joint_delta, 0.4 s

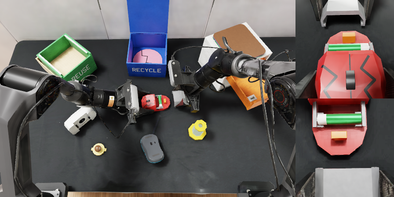R joints 17 122 -70 40 43 -108, 346 -90 22, -4 48 -88, 99 10 1, 60. L joints -18 133 -57 76 -56 -19, 329 14 16, 11 -88 -47, -99 -12 -1, 60. Camera -1 -5 718, 44 3 -90, 0 -100 -3

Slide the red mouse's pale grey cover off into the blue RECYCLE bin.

R501497499492509505490 L500500500500500500490
